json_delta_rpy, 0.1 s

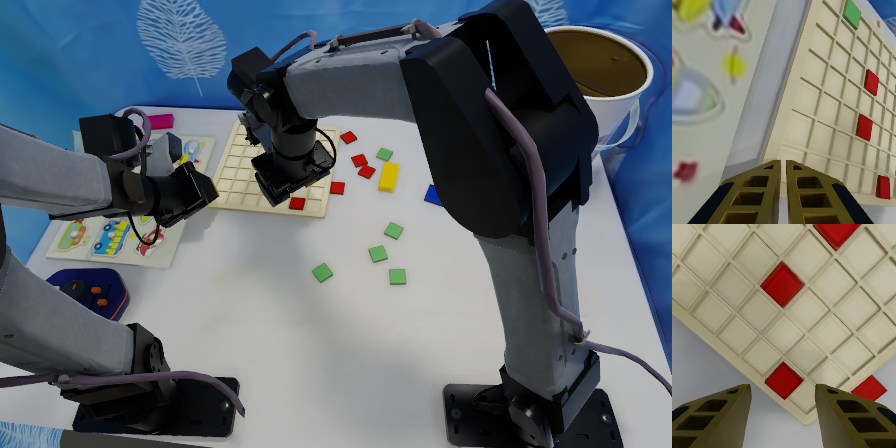R 323 85 47, 19 16 -97, 62 -78 -1, 42. L 328 232 20, 58 -33 -74, 20 -83 52, 2. Camera -79 -21 555, 55 5 -84, 4 -100 -4

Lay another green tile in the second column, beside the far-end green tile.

{"right": {"position": {"x": -8.3, "y": -11.5, "z": 3.2}, "rotation": {"roll": 1.0, "pitch": -1.2, "yaw": -1.5}}}
